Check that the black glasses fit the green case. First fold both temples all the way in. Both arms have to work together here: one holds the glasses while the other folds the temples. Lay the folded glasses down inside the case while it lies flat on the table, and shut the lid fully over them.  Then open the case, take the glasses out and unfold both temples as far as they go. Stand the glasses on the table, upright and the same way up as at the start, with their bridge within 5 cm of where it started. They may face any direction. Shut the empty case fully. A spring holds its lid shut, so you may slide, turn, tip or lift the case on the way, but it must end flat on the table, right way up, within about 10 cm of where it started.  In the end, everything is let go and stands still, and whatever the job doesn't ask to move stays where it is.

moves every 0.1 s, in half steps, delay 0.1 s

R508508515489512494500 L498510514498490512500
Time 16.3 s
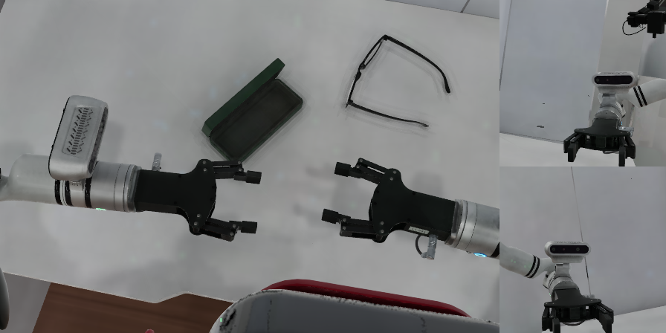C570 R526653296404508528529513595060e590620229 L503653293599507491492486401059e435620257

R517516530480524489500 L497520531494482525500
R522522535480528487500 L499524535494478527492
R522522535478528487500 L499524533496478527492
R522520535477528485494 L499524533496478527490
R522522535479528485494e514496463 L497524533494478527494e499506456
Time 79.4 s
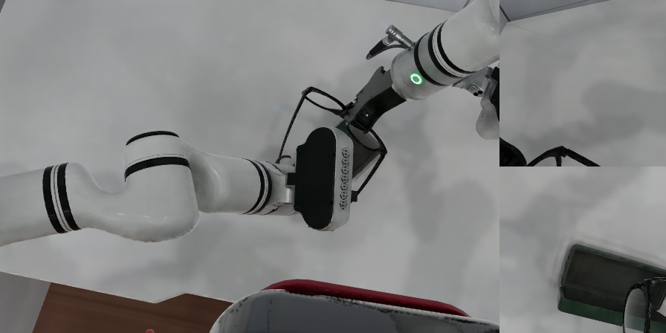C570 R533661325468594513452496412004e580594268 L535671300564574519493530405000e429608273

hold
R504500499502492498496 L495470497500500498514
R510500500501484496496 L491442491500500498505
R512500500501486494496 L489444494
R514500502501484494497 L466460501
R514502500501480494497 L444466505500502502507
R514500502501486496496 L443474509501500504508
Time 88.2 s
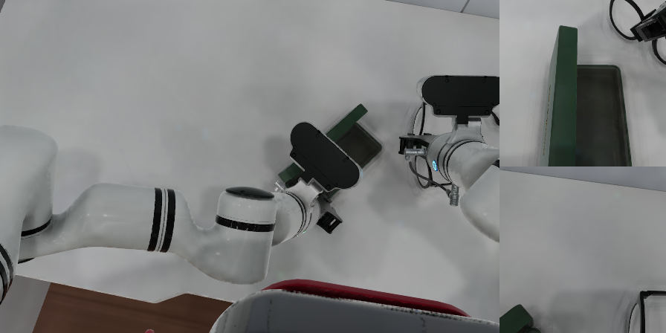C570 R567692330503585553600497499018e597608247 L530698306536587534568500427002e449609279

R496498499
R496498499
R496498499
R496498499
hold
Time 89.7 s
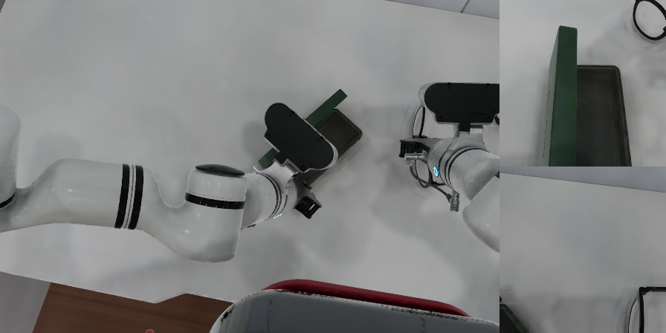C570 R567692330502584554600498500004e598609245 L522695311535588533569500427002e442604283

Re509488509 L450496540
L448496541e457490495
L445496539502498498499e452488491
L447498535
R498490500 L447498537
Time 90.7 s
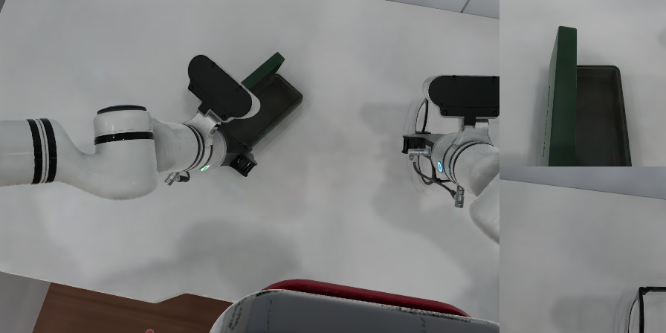C570 R566687330501584554600498500004e599606247 L499694326534588534570500429002e426595283

R465492548500492498496e471480549 L502512500
R455494558500492500496 L504510501
R446494557500492502496 L502510502
R463498534500494502496 L504506501
R463496536500494502496
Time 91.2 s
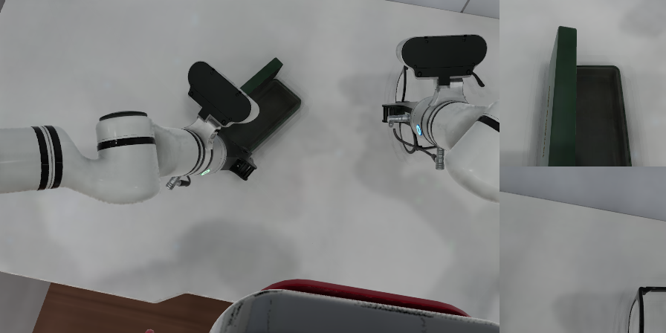C570 R558685342499584554600498506004e592602257 L499697326534588533571499429002e427597282

R461500549498492500496
R464494538500494502497
R461496535500494502496 L502498502502500500519
R463500544500494500496 L502498502502500500519
R463504536 L500470500500500500515
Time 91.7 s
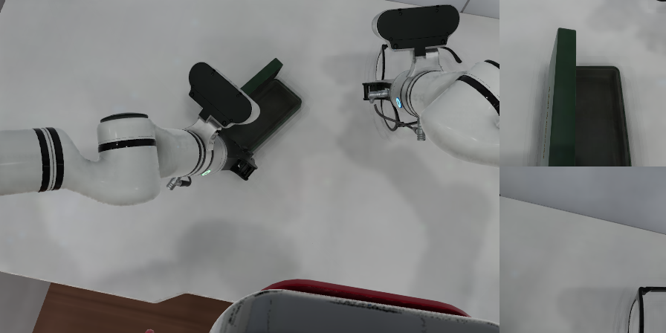C570 R552685352496585553599497512004e582599264 L499697326534587534570500429011e427597282

R474516514 L498440500
R492522501 L497432509
R492510503 L492434511
R494502503 L489430510502500502500e479468505
R496498501 L490442512e482478501
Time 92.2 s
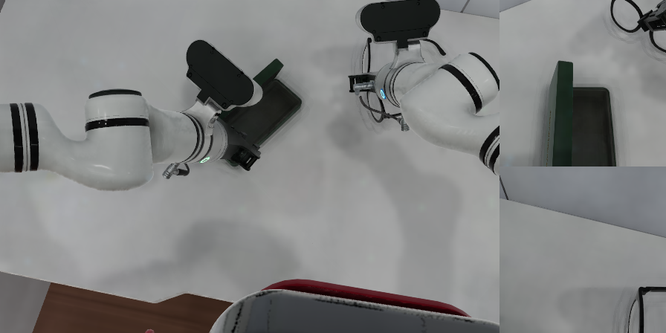C570 R548688355495584554599498513004e574598267 L500683325535587533570499429020e423590285

L481456521507504505495
L473456535511510506495
L468462556517514507490
L467480558517514507493
L469490549515512506500
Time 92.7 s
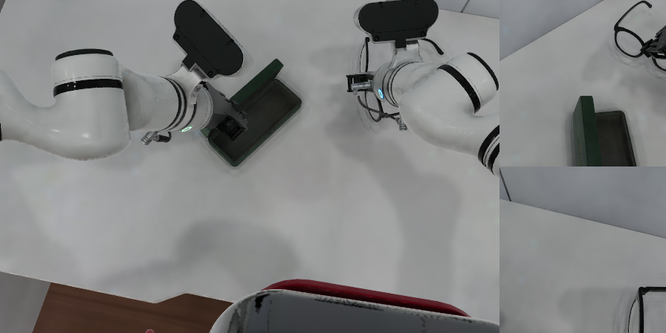C570 R547688355494584554599498513004e574598267 L495672334535586538563509423012e419582286

L478494540511508504490
Re501490506 L481496531509506505491
Re501488508 L486496525509506503500e493502495
R499496504 L487496520507506503500e493502495
L488500516
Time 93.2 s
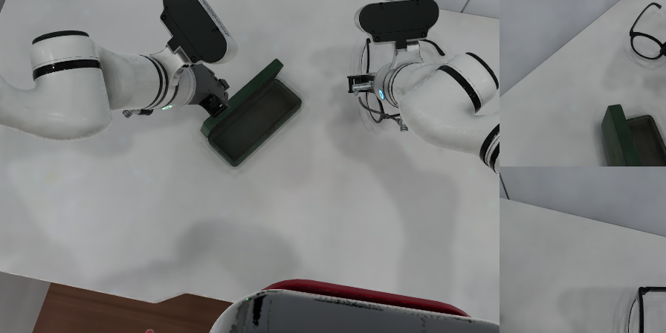C570 R547688355495584554599498513004e574597267 L490671342535583543556519419000e417580286

L492498513504502501500
L492498513504504501500
L490500512504504501500
L490498514
L494498511504502501500
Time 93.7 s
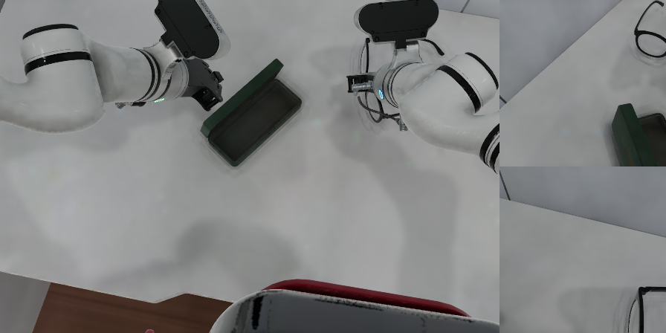C570 R547688355495584554599498513004e574596267 L488671345535582545553522418000e417579285

L493500507
L496500503
hold
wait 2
R498508498498498500497
R497516496
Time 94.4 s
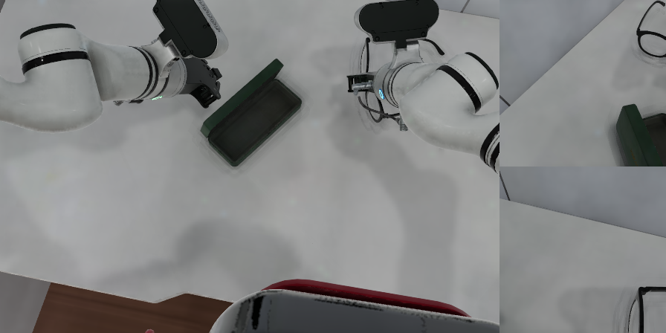C570 R547688355495584554599498513004e574596268 L488671346535582546552523418000e417579285

R495516495
R493514495
R496512499
R495512497
R493506497
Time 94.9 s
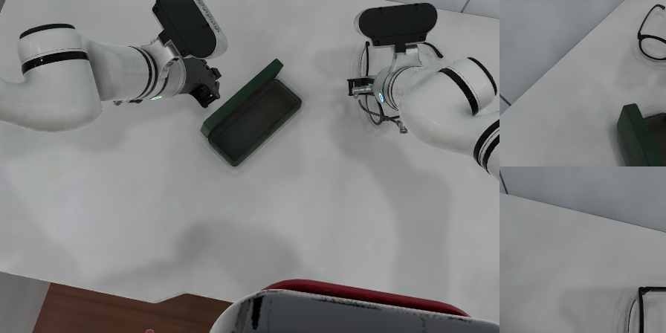C570 R548691355494584553599498514004e572597267 L488671346535582546552524418000e417579285

R495504497
R498502498 L514522500
R497502496 L526546498
R497502496498500500520 L533552489
R498504498498500500520 L532542487
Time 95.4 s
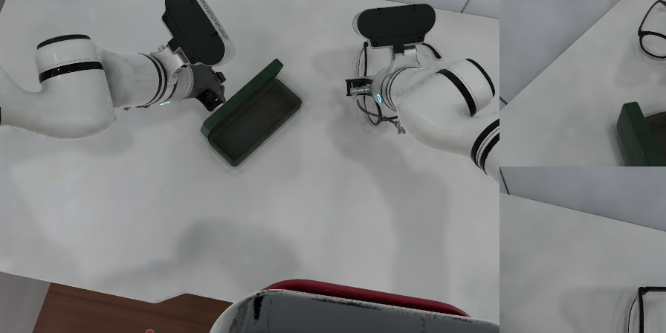C570 R547691355494584553599498514006e571597267 L490676347534582546553524418000e419584285

R500504498500500500515 L526526488
R496502499 L520514485
R502480488 L516510485
R506458477 L518512483
R524448470e579472500 L521516478
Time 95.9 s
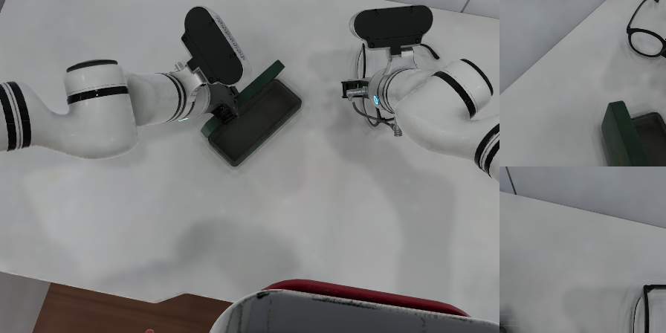C570 R545688353493585553599500514023e575597267 L494681344534582546552524418000e423590284

R535446466e577468498 L523518478
R547452464499500496513 L523518478
R557460465500502498513 L523518478
R552474469500502498508 L516514485e510528486
R550472470500502498513 L514514488e510526486
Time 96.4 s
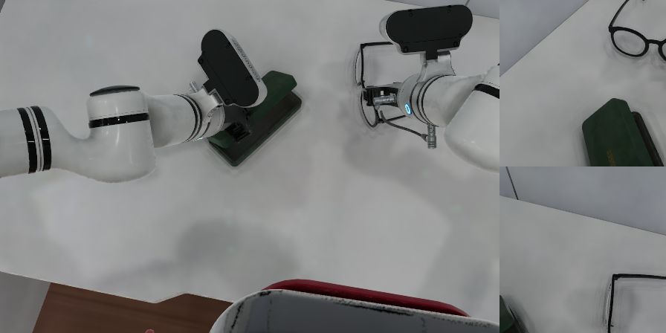C570 R552677343493585553599499514034e594591264 L499685339535582546552524418000e425595282

R549468466500500498512 L512518486
R553470467500502498507 L514518486
R537482480e532498475 L509512492
R530486483500502500513e527502477 L503506495
R525486480500500500512
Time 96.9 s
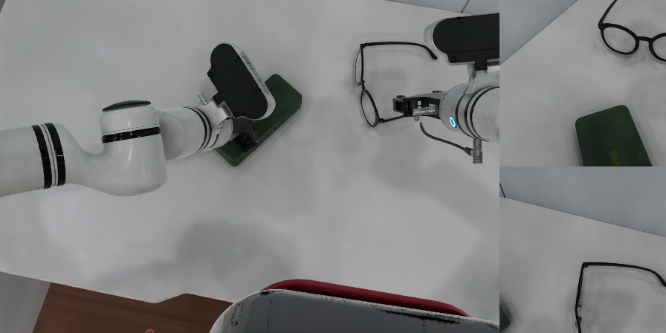C570 R561670336494585552599499514048e605588258 L501689337535582546552524418000e427600280

R527486481500500498508 L504502497
R522488486 L504500497
R518490489
R517492491
R513494492
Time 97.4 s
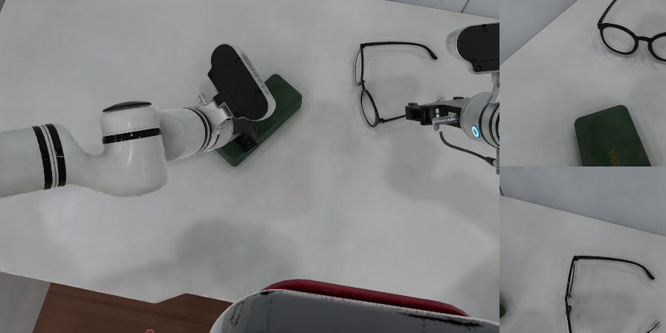C570 R566667332494585552599498514058e610586255 L501689337535582546552524418000e427600280

R511494492
R513494492
R513494494
R509496494
R506496499
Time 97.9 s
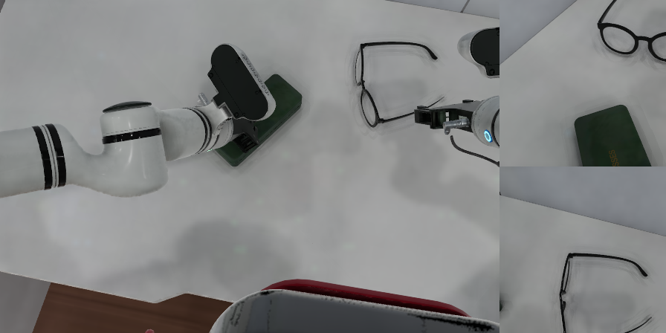C570 R568666330494585552599498514058e612585253 L501689337535582546552524418000e427600280

hold
hold
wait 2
L466474503500498500520
L430446505500498500520
L401436516500498502535
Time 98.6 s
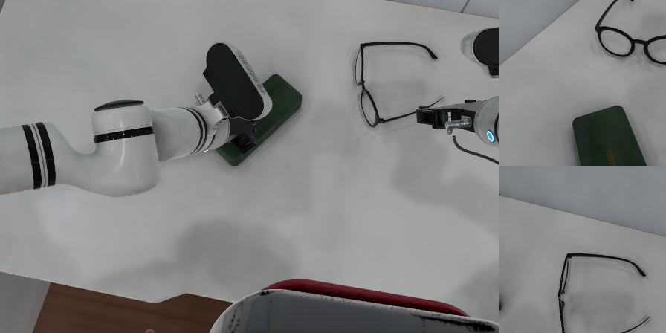C570 R569665330494585552599498514058e613585252 L499685336536582545552522418010e423597280

L399436516501498504522
L405432513502498502532e431428477
L407432513502498502522e434426468
L438462508500496502513
L477486508
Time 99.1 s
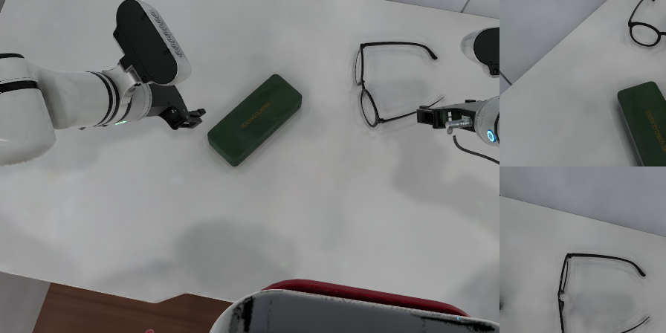C570 R569665330494585552599498514058e613585252 L477670338534582546553524418057e407580276

hold
hold
hold
hold
hold
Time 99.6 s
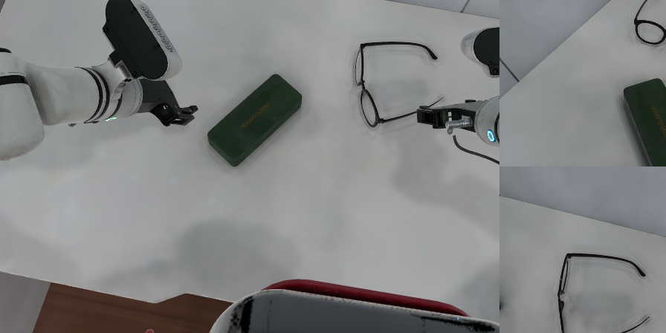C570 R569665330494585552599498514058e613585252 L475669338534582546553524419058e405578275

hold
hold
hold
hold
hold
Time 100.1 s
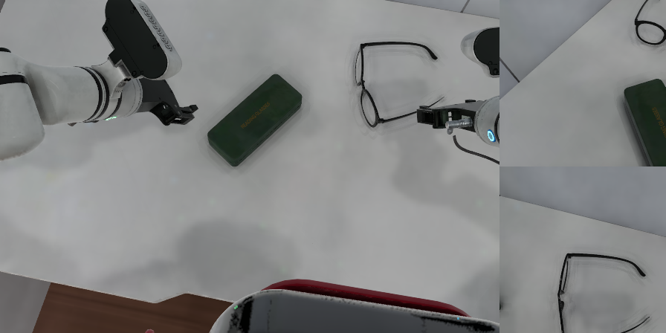C570 R569665330494585552599498514058e613585252 L475669339534582546553524419058e405578275

hold
hold
hold
hold
hold
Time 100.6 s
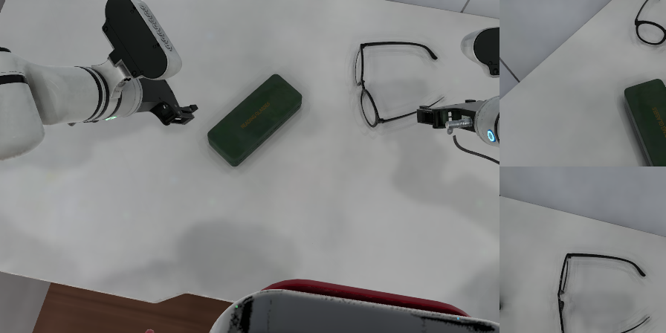C570 R569665330494585552599498514058e613585252 L475669339534582546553524419058e405578275

done
